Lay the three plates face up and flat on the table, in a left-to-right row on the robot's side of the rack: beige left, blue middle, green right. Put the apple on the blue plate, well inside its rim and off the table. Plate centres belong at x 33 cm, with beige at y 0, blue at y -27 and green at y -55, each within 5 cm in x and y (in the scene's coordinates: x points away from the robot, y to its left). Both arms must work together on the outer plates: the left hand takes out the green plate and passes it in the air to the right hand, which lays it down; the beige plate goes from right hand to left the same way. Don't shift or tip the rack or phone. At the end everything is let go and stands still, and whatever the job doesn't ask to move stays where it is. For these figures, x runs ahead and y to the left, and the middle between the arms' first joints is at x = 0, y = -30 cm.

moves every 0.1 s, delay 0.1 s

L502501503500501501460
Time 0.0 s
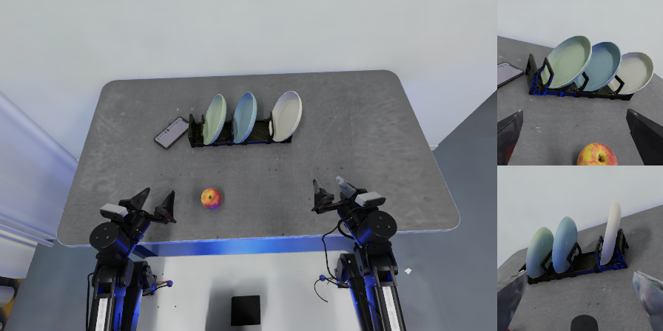C560 R553667335460509591583545532091 L436673331534516593589464473090

L503501506499502502460
L507502514498504504461
L510501520498506506480
L514499527499508509492
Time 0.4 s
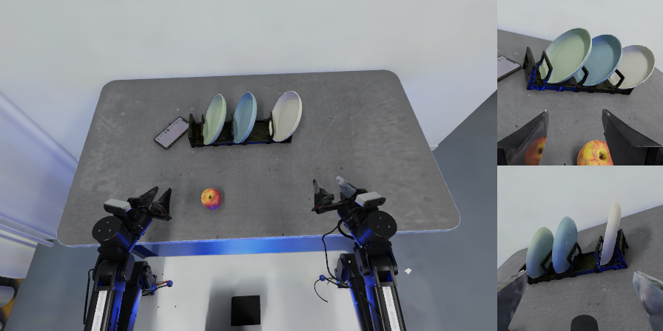C560 R553667335460509591583545532091 L438675334537521591589464472043

L515498531500509510500
L516498532500510510500
L517498532500511510500
L518499532499511510500
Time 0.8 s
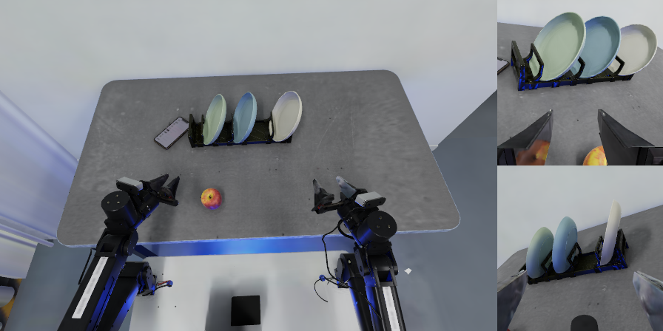C560 R553667335460509591583545532091 L443677346545530584589472463039

L518501532499511510500
L517502532499511510500
L517502531498511510500
L517503531498511510500
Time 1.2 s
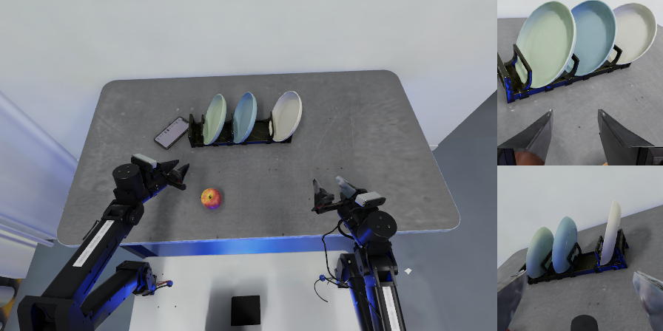C560 R553667335460509591583545532091 L449678358551539576586480453039

L517505530497511511500
L517507530496511511500
L517507530496511510500
L517509529496511510500
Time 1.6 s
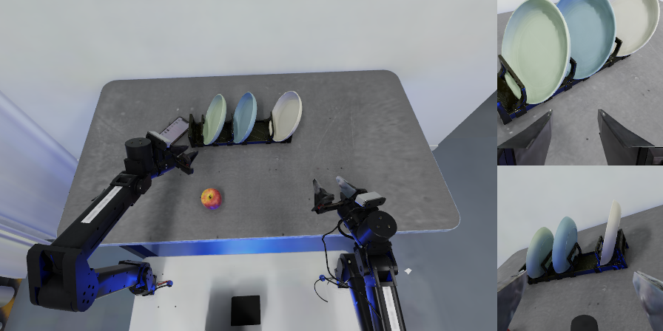C560 R553667335460509591583545532091 L455678370555549567581488443039

L517509528496511510500
L511506517497507507500
L510507514497506506500
L510507516497506505500
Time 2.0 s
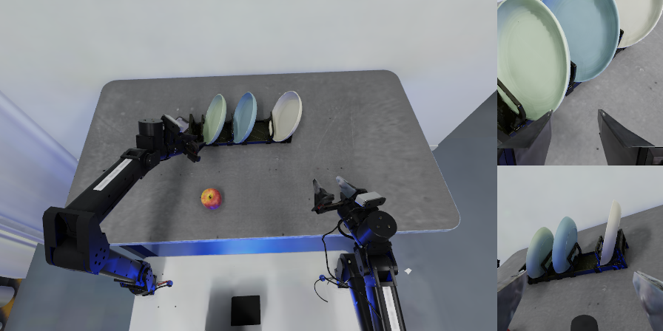C560 R553667335460509591583545532091 L460680380557557559575492435039

L511508517497506506500
L507508509498504504500
L506507507499503503500
L505507509499502502500
